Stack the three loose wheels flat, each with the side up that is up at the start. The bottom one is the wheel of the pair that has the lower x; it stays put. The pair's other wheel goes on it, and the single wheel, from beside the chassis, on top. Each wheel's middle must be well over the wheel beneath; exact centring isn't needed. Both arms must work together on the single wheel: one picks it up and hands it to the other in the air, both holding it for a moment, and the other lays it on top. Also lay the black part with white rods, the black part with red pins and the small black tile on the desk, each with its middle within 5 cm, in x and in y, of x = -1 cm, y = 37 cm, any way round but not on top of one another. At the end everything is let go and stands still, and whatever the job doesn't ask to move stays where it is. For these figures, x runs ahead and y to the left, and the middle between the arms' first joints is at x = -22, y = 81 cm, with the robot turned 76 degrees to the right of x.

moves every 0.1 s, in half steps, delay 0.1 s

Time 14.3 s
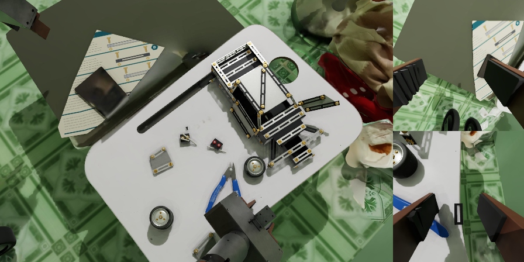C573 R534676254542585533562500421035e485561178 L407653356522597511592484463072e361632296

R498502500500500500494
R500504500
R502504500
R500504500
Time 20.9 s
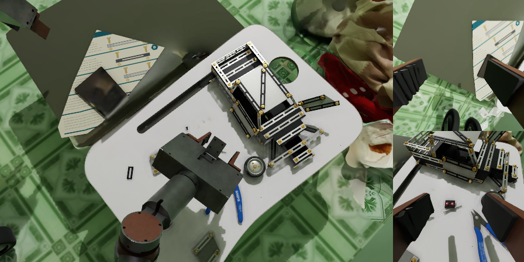C573 R522662287548567556576500435063e479569182 L407653356522597511592484463072e361632296

R579508470507524493500e503530490
R527504487502508498500e502512496
R504502498
hold
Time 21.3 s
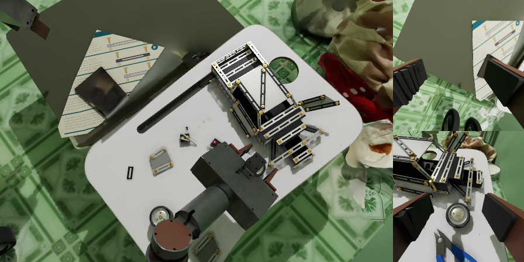C573 R533664282556564552568500427063e479574180 L407653356522597511592484463072e361632296

hold
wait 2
R500512500500502500500
R500524498500506500500
R500530498500508500500
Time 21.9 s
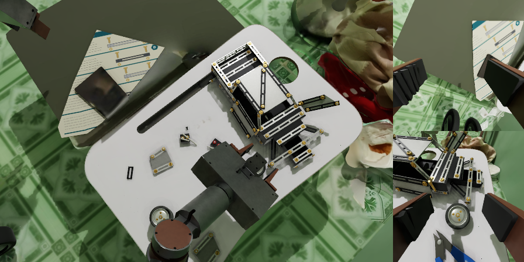C573 R533666282558564551566500425063e476578182 L407653356522597511592484463072e361632296

R498530500500508500500
R498530500500510500500
R498530500500510500500
R498516500
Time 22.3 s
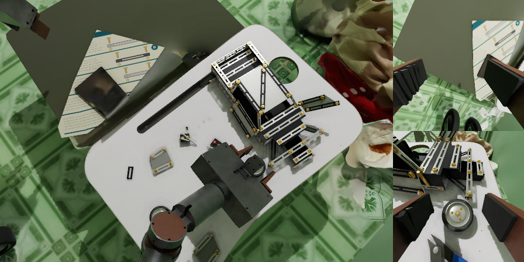C573 R533672282561563547561500421063e470584184 L407653356522597511592484463072e361632296

R496512500
R500512500
R500508500500500500477
R498504498500500500477
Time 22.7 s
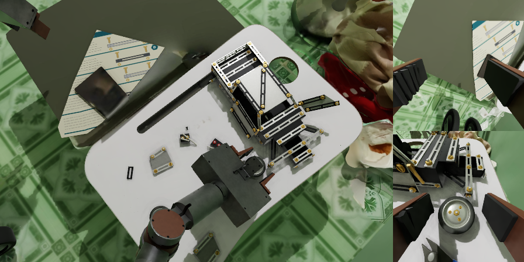C573 R533674282561563547561500421048e467587185 L407653356522597511592484463072e361632296

R500500500500500500492
R502498500500500502493
R500500500500500502493
R500476496
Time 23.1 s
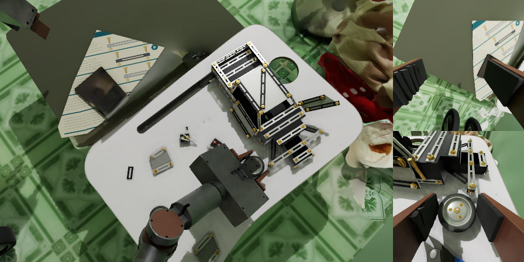C573 R533674282561564547561500421047e469585185 L407653356522597511592484463072e361632296

R493454493
R495444492
R497444492
R502468496
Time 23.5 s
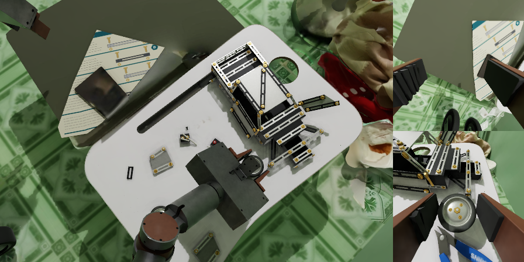C573 R531664281560564547561501421047e476576183 L407653356522597511592484463072e361632296

R500490502
R500498500
hold
hold
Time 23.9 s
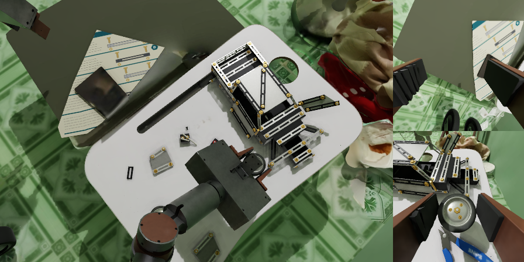C573 R531662281561564547561501421047e478573182 L407653356522597511592484463072e361632296

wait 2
R492498501e500496500
R472494505500498500490e502486502
R446486506500496500490e504474504
R424480502500494502490e506460503
